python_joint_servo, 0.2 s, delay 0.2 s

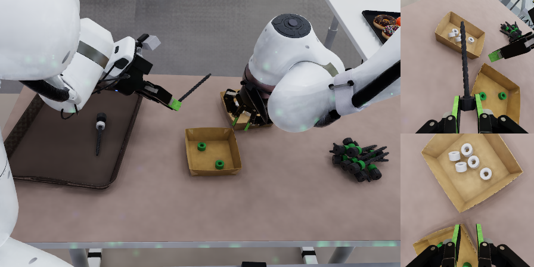R joints 58 9 -16 -124 -13 150 78, 483 -7 68, 30 9 -95, -38 -90 -21, 28. L joints -24 4 15 -132 -71 125 92, 515 169 97, 7 -79 -61, -78 -42 47, 25. Camera -256 197 709, 73 -10 -67, -7 -99 8
right.servo_j([1.016, 0.161, -0.277, -2.157, -0.221, 2.614, 1.361])
right.gripper.move(0.028)
left.servo_j([-0.422, 0.064, 0.265, -2.309, -1.236, 2.174, 1.606])
left.gripper.move(0.025)

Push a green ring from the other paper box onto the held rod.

right.servo_j([1.199, 0.168, -0.298, -2.142, -0.644, 2.466, 1.784])
left.gripper.move(0.000)
